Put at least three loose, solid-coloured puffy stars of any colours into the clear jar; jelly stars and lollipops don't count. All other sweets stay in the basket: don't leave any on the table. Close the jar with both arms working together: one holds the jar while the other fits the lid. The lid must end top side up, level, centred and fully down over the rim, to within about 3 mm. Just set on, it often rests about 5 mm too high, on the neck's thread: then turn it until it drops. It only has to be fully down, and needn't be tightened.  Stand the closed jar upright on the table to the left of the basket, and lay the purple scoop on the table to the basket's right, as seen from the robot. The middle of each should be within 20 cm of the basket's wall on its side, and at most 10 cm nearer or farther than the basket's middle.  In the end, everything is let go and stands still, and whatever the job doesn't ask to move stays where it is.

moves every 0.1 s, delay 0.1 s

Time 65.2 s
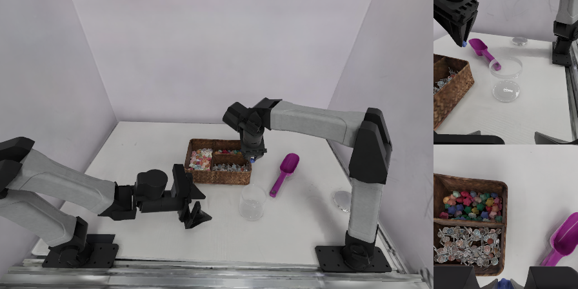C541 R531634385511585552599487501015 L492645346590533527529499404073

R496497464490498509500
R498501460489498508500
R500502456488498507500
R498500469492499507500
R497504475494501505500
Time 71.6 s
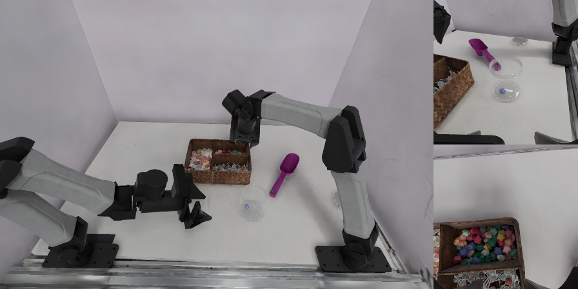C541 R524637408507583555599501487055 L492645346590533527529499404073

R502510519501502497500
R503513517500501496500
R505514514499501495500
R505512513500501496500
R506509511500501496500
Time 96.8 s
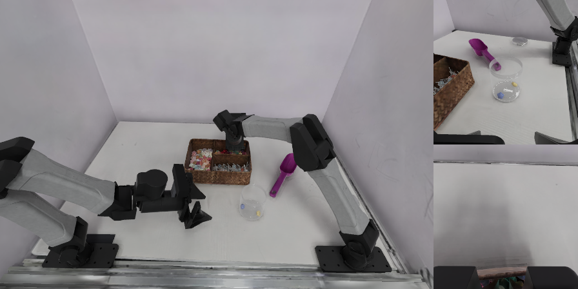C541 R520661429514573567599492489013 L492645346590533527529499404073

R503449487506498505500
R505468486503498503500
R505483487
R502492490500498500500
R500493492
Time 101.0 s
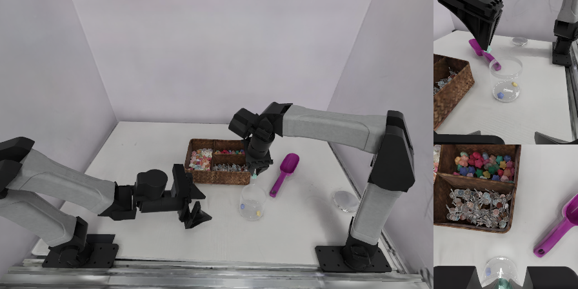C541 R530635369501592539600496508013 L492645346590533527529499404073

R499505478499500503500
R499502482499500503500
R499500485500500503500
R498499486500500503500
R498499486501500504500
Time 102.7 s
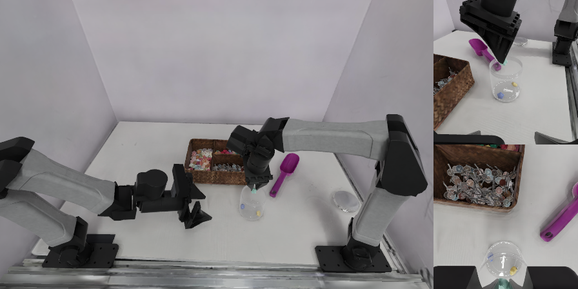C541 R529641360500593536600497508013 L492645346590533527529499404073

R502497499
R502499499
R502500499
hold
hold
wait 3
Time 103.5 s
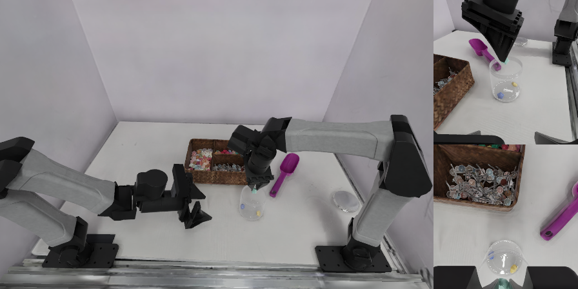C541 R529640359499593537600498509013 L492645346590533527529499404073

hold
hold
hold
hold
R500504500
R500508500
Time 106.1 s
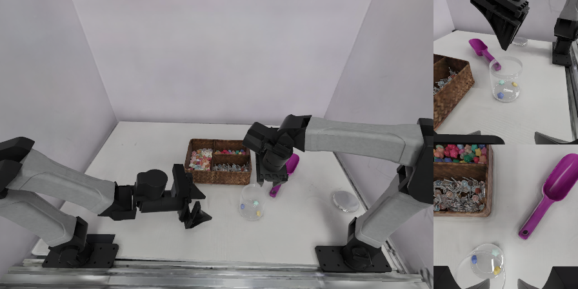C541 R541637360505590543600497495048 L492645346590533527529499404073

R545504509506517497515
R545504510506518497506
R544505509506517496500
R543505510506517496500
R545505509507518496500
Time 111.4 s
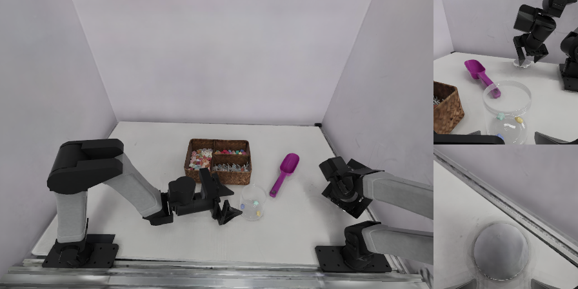C541 R611664358558571539559495420072 L518650355595513529530499405073

R505510503500503500500 L519508506499500500500
R506507503500503500500 L515507505
R506505504500503501500 L513506504
R507506503499504501500 L511507503
R507507502498503500500 L509508502
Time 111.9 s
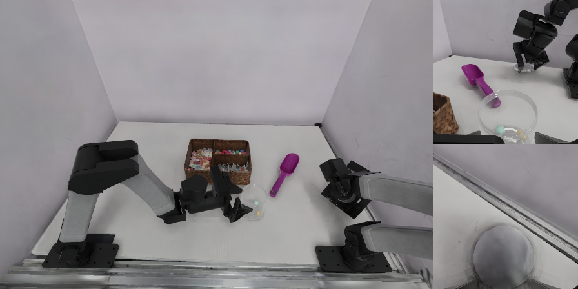C541 R612667361559571539556498417072 L526651357595511530530499405073

R506506500498503500500 L506508501
R506505499498502500500 L504508501
R506506499498503500500 L504508501
R505503500500502499500 L502507500
R503500500502502499500 L501506499
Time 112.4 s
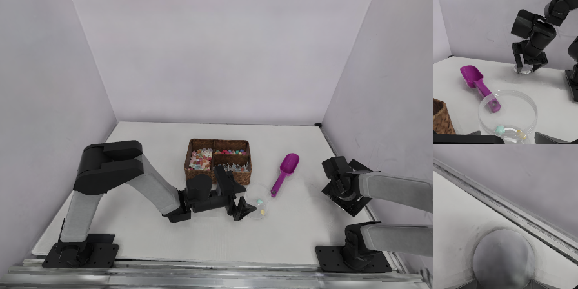C541 R613667363559571538555499416072 L529651358595511530530499405073

R502500501503502499500 L500506499499500501500
R503501500 L500506499
R503501499 L499506499
R503501499 L499506499
R503501499 L499505498
R503501499 L499505498
R503501499 L499505498
R503501499 L499505498
R503501499 L499506498
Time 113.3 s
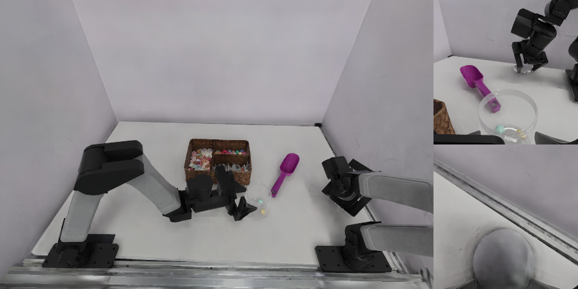C541 R614667363559571539555500416072 L529651359595511530530499405073

R502501499 L499505498
R502501499 L499504498
R502501499 L499503499
R503501499 L499503498
R503501499 L500503498
R502501499 L499503499
R502501499 L499503499
R502501499 L499503498
R503501499 L499502499
R503501499 L499503499
R502501499 L499503499
R502501499 L499503499
R501500500500501500500 L500501499
R500500500500500500500 L500500500500500500500
R500500500500500500495 L500500500500500500495
R500500500500500500495 L500500500500500500495
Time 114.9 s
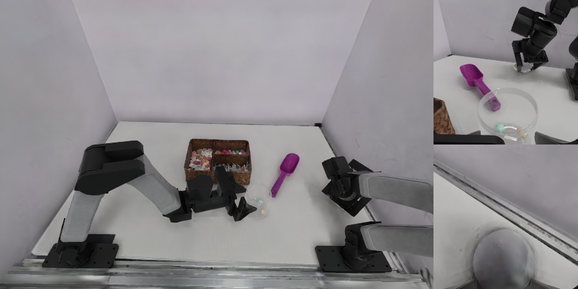C541 R614667363559570539555500416072 L529652359595511530530499405073

R500500500500500500495 L500500500500500500495
R500500500500500500495 L500500500500500500508
R500500500500500500495
R500500500500500500495
R500500500500500500508
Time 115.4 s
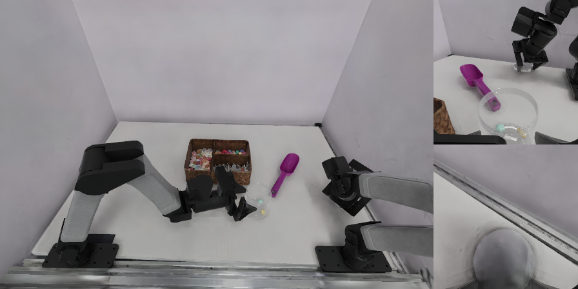C541 R614667363559570539555500416069 L529652359595511530530499405072

hold
hold
hold
R498491508504500501490 L500500500500500500490
R497482516507500502490
R496473523511500502490
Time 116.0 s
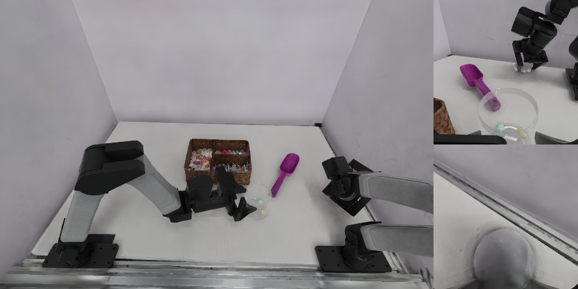C541 R614667363559570539555500416068 L529652359595511530530499405071

R494465528514499503489 L500500500500500500486
R493462529514495503490 L500500500500500500486
R492463526511490502490 L500500500500500500487
R492468520506484500490
R491471517503479499490
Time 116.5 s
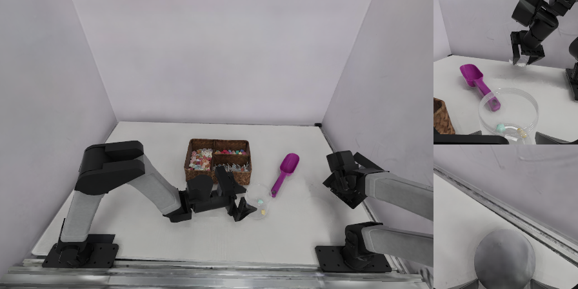C541 R612660369555567550559511420066 L529652359595511530530499405070

R489471515502475497490
R488470515502473497490
R487470514501472497490
R487470514501471496490
R486470513501471496490
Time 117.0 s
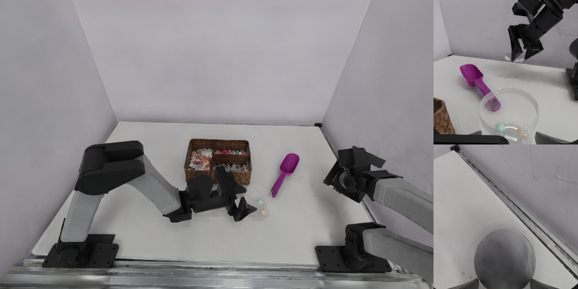C541 R609654371541566563579509439066 L529652359595511530530499405070

R486470512501470496490
R486470512501470496490
R486470512501470496490
R485473511500470497490
R485477511498470497490
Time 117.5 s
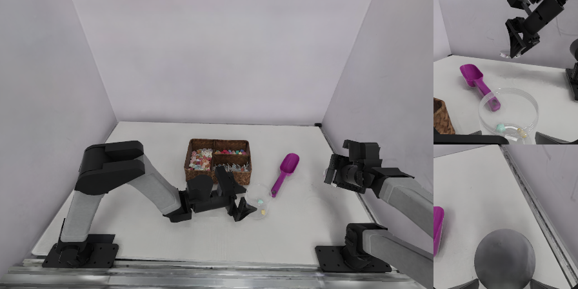C541 R606649373521568570595504468066 L529652359595511530530499405070

R484477511499470497490
R484475510501470498490
R483473510503470498490
R482473510504470498490
R481475509505470499490
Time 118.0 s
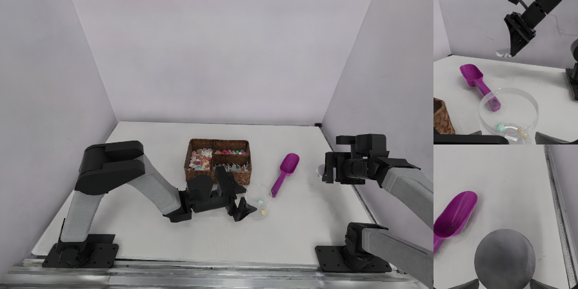C541 R601645374497572569600502502066 L529652359595511530530499405070

R480476507505471499490
R478477506506471500490
R476477505506471500490
R474478504507470501490
R473479504507470501490
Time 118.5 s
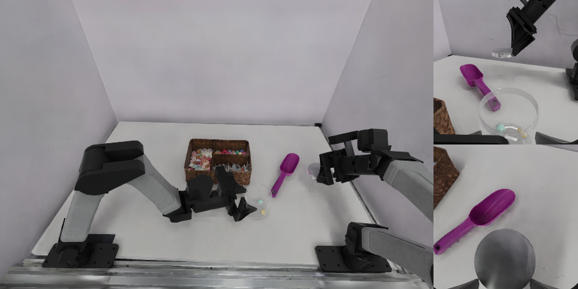C541 R593643374474572564593503535066 L529652359595511530530499405070

R473479503507470501490
R473479503507470501490
R473479503508470501490
R473480503508471502490
R473480503508471502490
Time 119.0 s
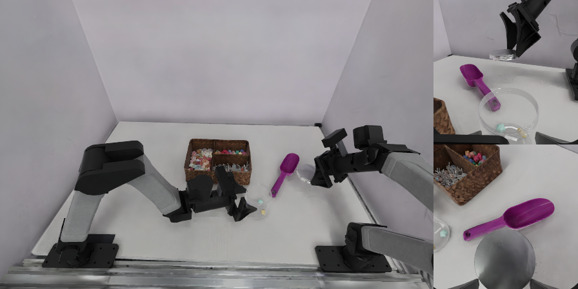C541 R585641372452571551576505565066 L529652359595511530530499405070

R473480503508471502490
R474480504509471502490
R474480504509471502490
R474481504509471502490
R474481504509472503490
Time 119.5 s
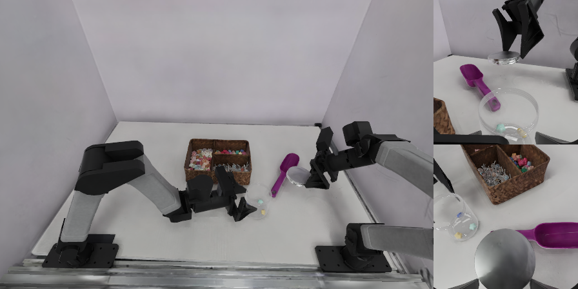C541 R575640370435569531549507587066 L529652359595511530530499405070

R475482504509472503490
R476483504509474503490
R481483506509480503490
R484485506509483502490
R486486505507485502490
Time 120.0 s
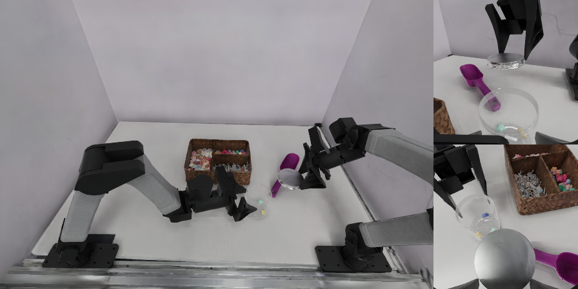C541 R567639368427567512521506598066 L529652359595511530530499405070

R487488504506485502490
R488488504506486502490
R489488505507489502490
R489487505507490502490
R489488503507490501490
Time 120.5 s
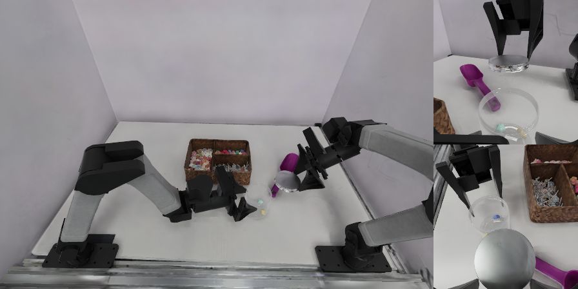C541 R564639366425567501506505600066 L529652359595511530530499405070

R491488504506492501490
R493488506505494501490
R495488508505496502490
R495488508505497502490
R495489507504498502490
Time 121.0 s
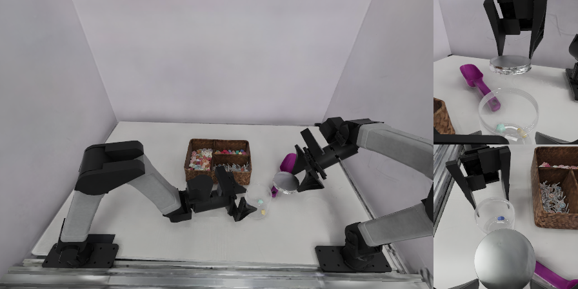C541 R563638365425566498499503600066 L529652359595511530530499405070

R496489507504498501490
R496489507504499501490
R496489507504499501490
R496489506503499501490
R496489507504499501490
R496489507504498501490
R496489507504498501490
R496489507504499501490
R496489507504499501490
R493490506503497502490
R489491505503494502490
R480492505503489504490
R472492506504484505490
R466491507505480507490
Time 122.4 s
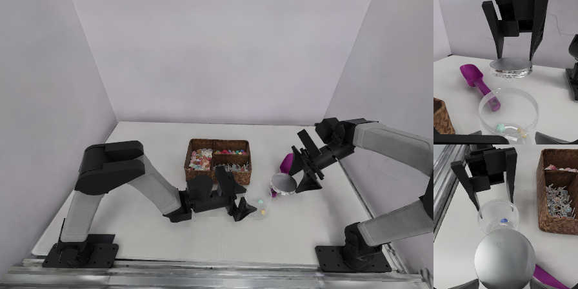C541 R560639365425566492492504600066 L529652359595511530530499405070

R463491507505478508490
R464491507506478508490
R467491506506481508490
R474491507506485507490
R481494504504491506490
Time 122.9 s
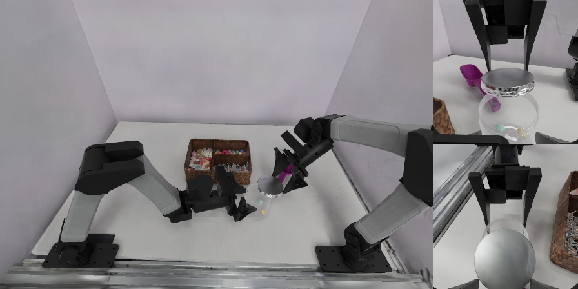C541 R548641365426561473467502594066 L529652359595511530530499405070

R485496502503494504490
R488498499501496503490
R489501499501497502490
R490502498500498501490
R493502497
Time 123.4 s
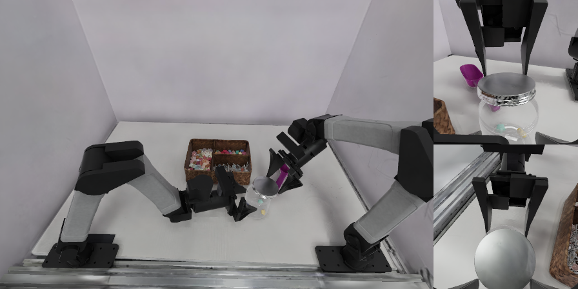C541 R544641364426559469461499592066 L529652359595511530530499405070

R494501495
R493500496499500501490
R494501498
R497501499
R497499500
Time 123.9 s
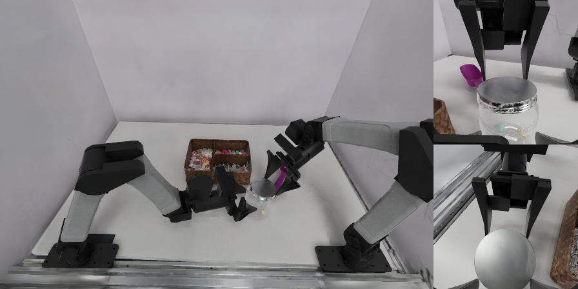C541 R542642364426559469460499592066 L529652359595511530530499405070

R497499500
R497499500
R497499500
R497499500
R498499500
R498500499
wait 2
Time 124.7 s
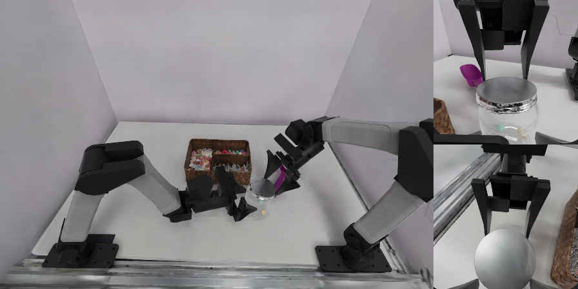C541 R542642364425559469461499592066 L529652359595511530530499405070

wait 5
R499500501501499499490
R499501501 L500501500
R497502501502499498490
R496502501503498497490
R496502500502499497490
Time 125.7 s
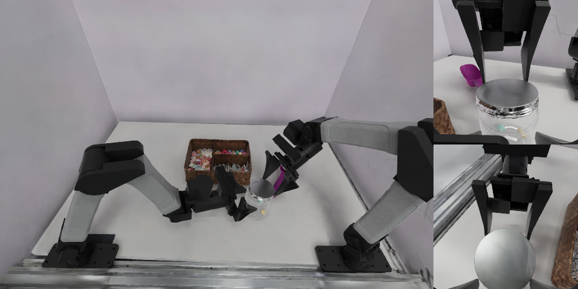C541 R541642363426558468459499591066 L529652359595511530530499405070

R498502500502499496490
R499502502503500496490
R499503502503500496490
R499504502504499495490
R499505502505499494490
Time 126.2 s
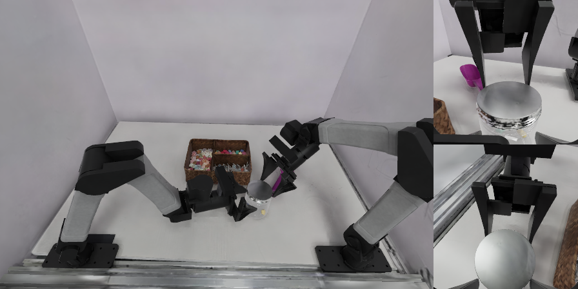C541 R539643362427560467458499591065 L529652359595511530530499405070

R500502501506499494490
R500499500508500494490
R501500500507501494490
R501501500506502494490
R503502501505502494490
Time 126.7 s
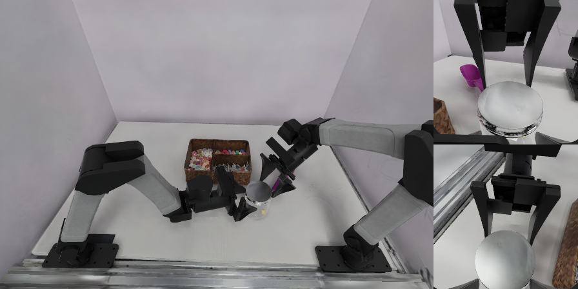C541 R538642361430564470458497591065 L529652359595511530530499405070

R506505502505503493490
R508506504505503492490
R509508504505502492490
R510509505505502492490
R510510506505502491490
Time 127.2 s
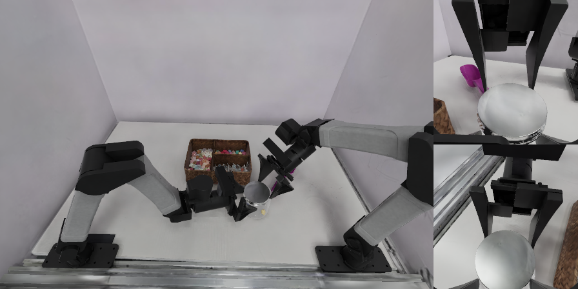C541 R537642360431566470459498591065 L529652359595511530530499405070

R511509506506504492490
R512508506506505493490
R513509506506507493490
R513509505504508493490
R513509505504509493490
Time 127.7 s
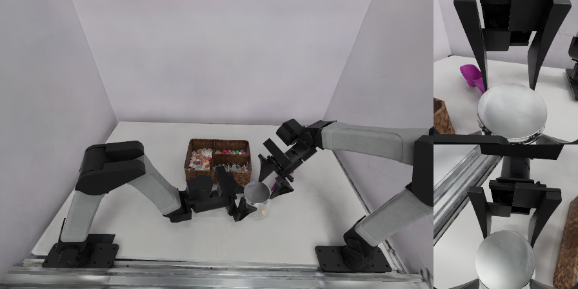C541 R537642360430566474463497593065 L529652359595511530530499405070

R513509504503510493490
R513509504503510493490
R513509504503510493490
R512509504503510493490
R511509504503511493490
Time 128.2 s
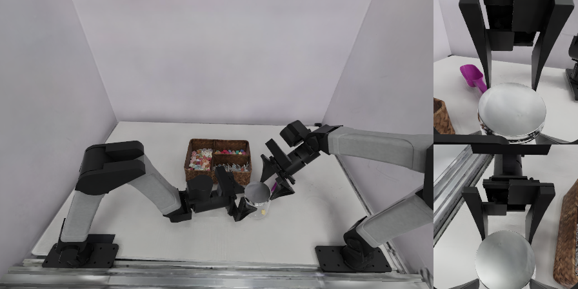C541 R538642360428566480472497596065 L529652359595511530530499405070

R511509503503511493490
R512509503502511493490
R512509504502510493490
R511509504502509493490
R511511504501507492490
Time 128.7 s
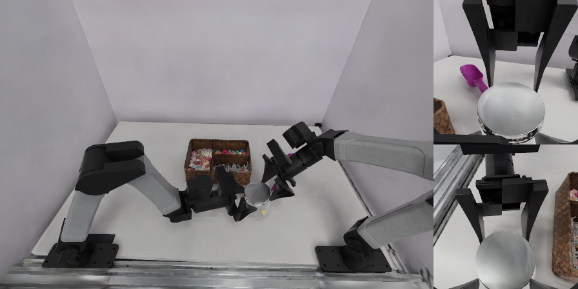C541 R538642360426566487480497598065 L529652359595511530530499405070

R511513505500505492490
R511513505500504492490
R510513505501504492490
R510513505501504493490
R511513505501504492490
R511513505501503492490
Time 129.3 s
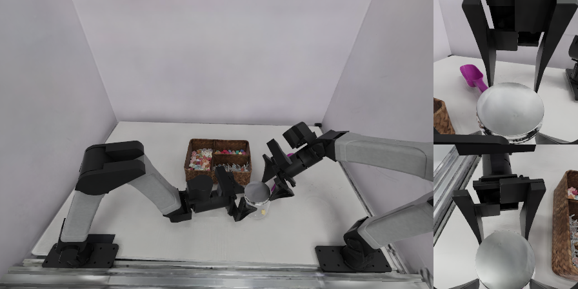C541 R538642360426567488482498598065 L529652359595511530530499405070

R511513505501503493490
R511513505501503493490
R511513505501503493490
R511513505501503493490
R511513505501503493490
R510513504501503493490
R510513504501503493490
R510513505501503493490
R509504507503503495490
R507496510506503497490
R504487513509503499490
R502477516511503501490
R500473517512503502490
R498469517513503504490
R496465517513502505490
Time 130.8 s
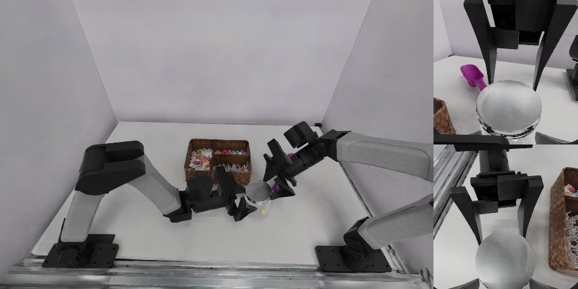C541 R539642361428568492484495599065 L529652359595511530531499405070

R494462517514502507490
R494464516512501506490
R495469513510501506490
R495475508507500505490
R495481504505499505490
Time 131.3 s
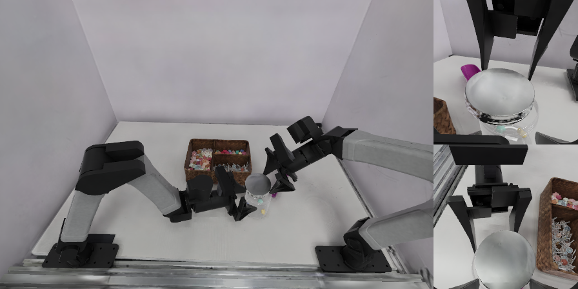C541 R539637363425567497485488598065 L529652359595511531531499405070

R494483502503499505490
R494485500502498505490
R493487498500497505490
R492489497499497505490
R493490498500497505490
R494490499500498504490
R495489500501498504490
